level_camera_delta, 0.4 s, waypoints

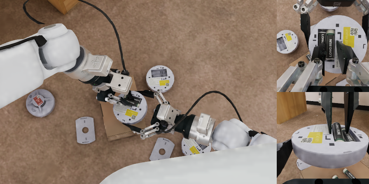R -29 976 261, -92 18 35, 36 0 93, 97. L -23 953 271, 49 85 -18, -36 1 -93, 21. Camera 1192, 0 95 30, 100 0 0

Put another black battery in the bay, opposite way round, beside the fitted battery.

R500500501500500500459 L491494502495500487497
